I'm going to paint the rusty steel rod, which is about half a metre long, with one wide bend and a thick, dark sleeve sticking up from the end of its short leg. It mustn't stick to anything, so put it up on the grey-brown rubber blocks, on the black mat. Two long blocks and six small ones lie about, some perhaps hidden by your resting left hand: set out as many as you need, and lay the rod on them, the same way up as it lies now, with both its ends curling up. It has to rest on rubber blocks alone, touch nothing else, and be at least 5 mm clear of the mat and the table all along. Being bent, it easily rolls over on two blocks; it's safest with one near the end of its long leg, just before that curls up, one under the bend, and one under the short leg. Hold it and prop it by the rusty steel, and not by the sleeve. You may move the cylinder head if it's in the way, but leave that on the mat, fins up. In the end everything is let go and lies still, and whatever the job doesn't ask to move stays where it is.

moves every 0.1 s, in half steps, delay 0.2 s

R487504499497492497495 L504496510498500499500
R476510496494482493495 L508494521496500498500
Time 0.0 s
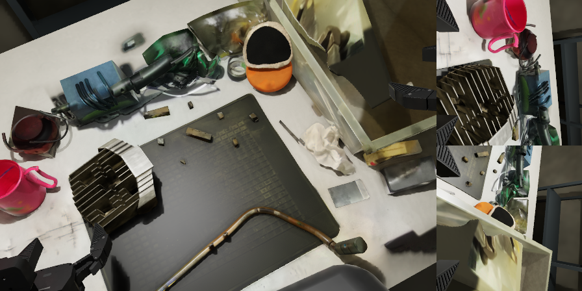C565 R583625350442556559572500570108e619638255 L427666284481559578597497526108e457649159

R447524493487460484483 L521480552494500499500
R424534489482444475485 L533472577490502498500e441544655
R411540488484436467473 L544458610489504495494e388518683
R405542488485430463480e549390584 L538470620477500497494e366490697
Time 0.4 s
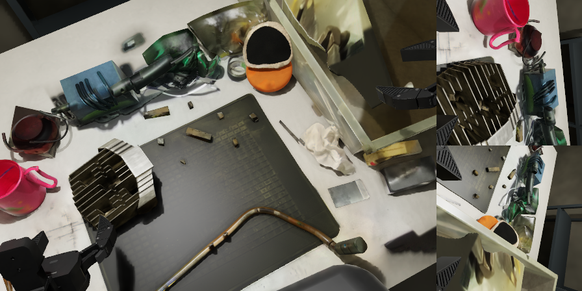C565 R575628349436564543556500583098e623632259 L431665289481564575597498526108e455655172

R401544486489428460472e536374594 L549468647472502495492e357464719
R411544490494430458480 L558466666466502494494e339428730
R409550490499428461475 L559478673458502495494e333390733
R410554492506428459483 L551496665454500500500e368366724
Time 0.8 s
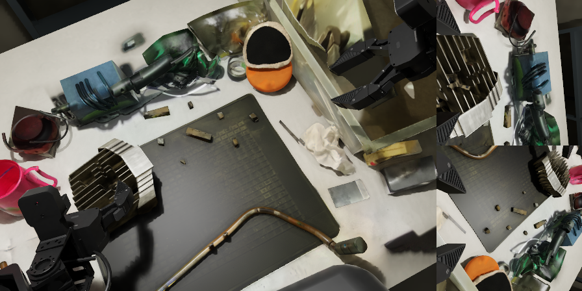C565 R554637346444582504507500600068e631612276 L439661306485568572597495525101e442654196

R397570491514422458481e403502605 L540514647458498506494e440376696
R380582490519412456488e377522604 L538512629472500505500
R377596489524410458489e370526590 L546532613478502500494
R381602489526416463493e377524569 L541552604479502498500
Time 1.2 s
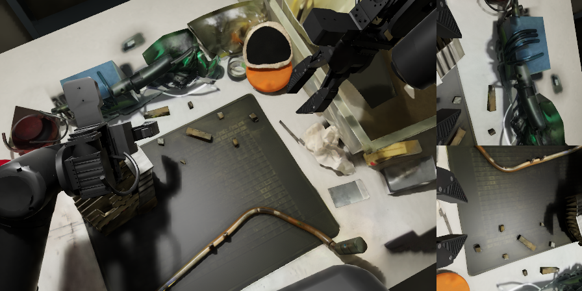C565 R539648344468594488463500593044e621604293 L451660337488584553597498525095e424636234

R409594490520436474500 L530566578484500497500e533432575
R428584491519448482500 L521566559487500499500e527442555
R452560495513466490500 L504552536492500503500
R471538492507480494500e474488515 L507532520495500502500
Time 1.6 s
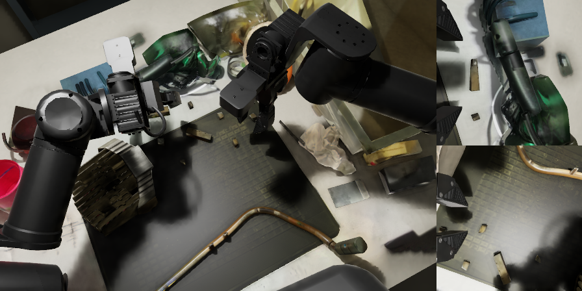C565 R518668342496600495420500560035e600609306 L460671356491590543597498524090e433623253

R488516502503492497500e491480511 L501514509
L501504503
hold
hold
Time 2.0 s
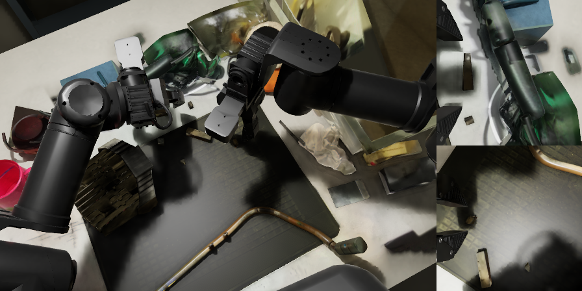C565 R512675342500600500413500549035e594609308 L460677360490591540597500524090e437619258

hold
R499514502500506500500 L498512506500498500500
R499526502502514501500 L495526513500494500500
R501548498501518498500 L492544518500494500500
R498562495498516499500e493512497 L491554520498494499500
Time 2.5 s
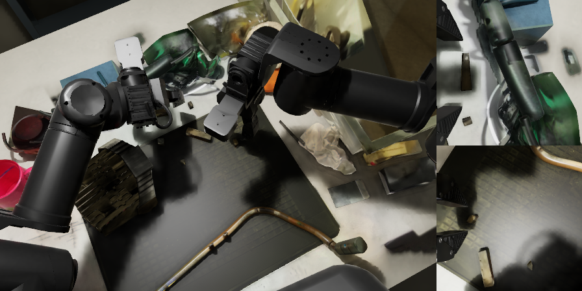C565 R512676342500600500415500552035e594609308 L460679361490591540597500525090e437618258

R501556494498510499500e494506499 L489546515
R505542498 L493534512
R500526500 L494522508
R501520498 L496516505e499486506
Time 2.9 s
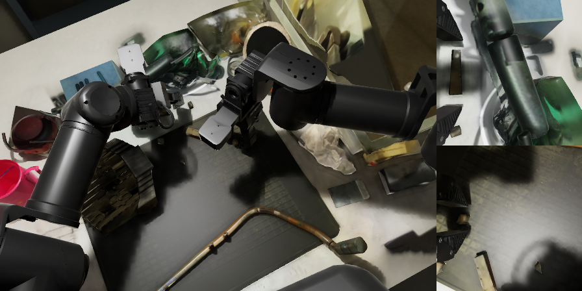C565 R512686342500600500420500560035e593611307 L459688365489591539596499528090e441617261

R500510500500500500465 L497508503500500500460e494488504
R500506500500500500465 L491502501500502504460
R499502497500498500475 L496502498499500502460
R499502497500498500486 L500500500500500500460
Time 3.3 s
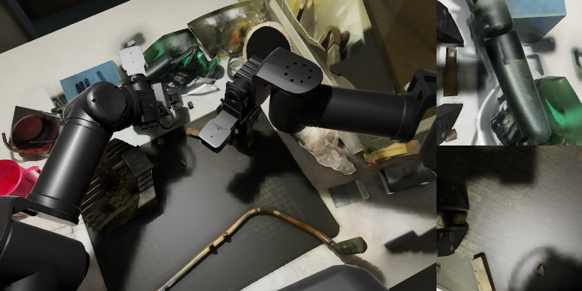C565 R512689342500600500420500560020e592612307 L458690366489591539596499528077e442615262

R499502497500500500486 L500500500500500500460
R500502500500500500486 L500500500500500500460
hold
hold
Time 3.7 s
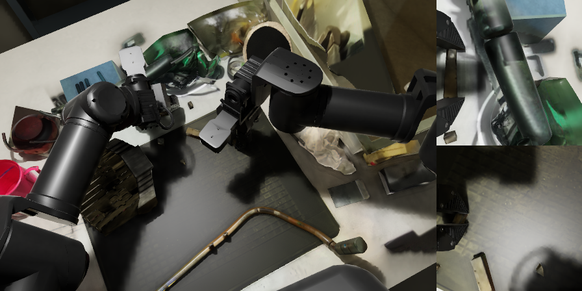C565 R512689342500600500420500560015e593612307 L458691366489591539596500528069e441615261

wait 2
R499488497 L502490496
R500476496 L504478491
R498462475500508500490 L508452477501502498490
R496454457502516501490 L510430467501504498490
R492472427502520501490 L511410453503516499490
R493492408500524500490e500502500 L517400440503526499490
